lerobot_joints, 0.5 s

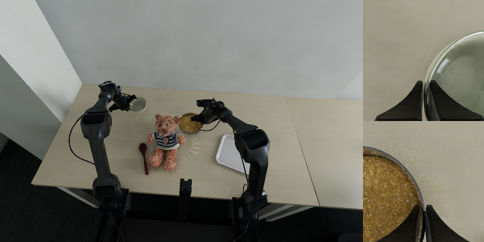R joints 28 112 -82 5 43 9, 411 -95 94, 29 18 -94, 24 -96 -11, 5. L joints 10 124 -97 -13 55 -15, 481 345 79, 25 -13 -96, 49 -84 24, 5. Camera -195 -11 961, 57 3 -82, 7 -100 1
{"right_j1.pos": 28.0, "right_j2.pos": 112.3, "right_j3.pos": -81.7, "right_j4.pos": 5.0, "right_j5.pos": 42.8, "right_j6.pos": 9.5, "right_grip.pos": 6, "left_j1.pos": 10.5, "left_j2.pos": 123.7, "left_j3.pos": -96.9, "left_j4.pos": -13.0, "left_j5.pos": 55.1, "left_j6.pos": -14.7, "left_grip.pos": 5}

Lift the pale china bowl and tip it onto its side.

{"right_j1.pos": 23.9, "right_j2.pos": 100.2, "right_j3.pos": -62.4, "right_j4.pos": 9.7, "right_j5.pos": 36.5, "right_j6.pos": -0.8, "right_grip.pos": 0, "left_j1.pos": 10.5, "left_j2.pos": 122.5, "left_j3.pos": -97.8, "left_j4.pos": -12.5, "left_j5.pos": 56.1, "left_j6.pos": -15.3, "left_grip.pos": 0}
